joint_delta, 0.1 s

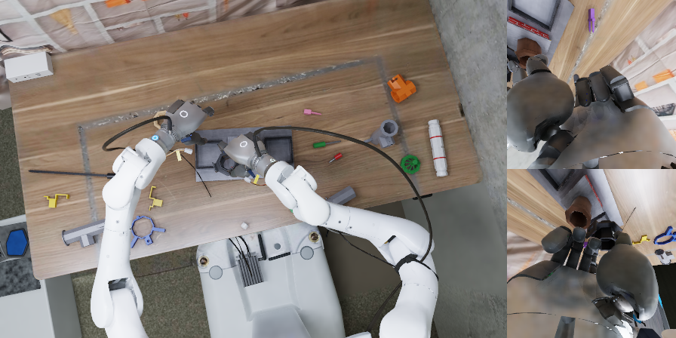R joints -21 -35 -52 -124 -45 -34 55, 519 38 177, -3 21 -98, -100 -10 1, 44, tips -53 -132 240, -52 -191 240, -11 -127 172, 11 -127 167, 23 -134 139. L joints 18 34 27 -88 40 -25 -43, 626 92 204, 11 -4 -99, 90 -41 12, 62, tips -80 129 220, -80 205 221, -32 148 127, -13 151 125, 2 166 111. Camera 290 20 1384, 16 -3 -99, -21 -98 0

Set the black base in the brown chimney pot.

R500501515502485442511456 L500500500500500500500502t500501500i500500500
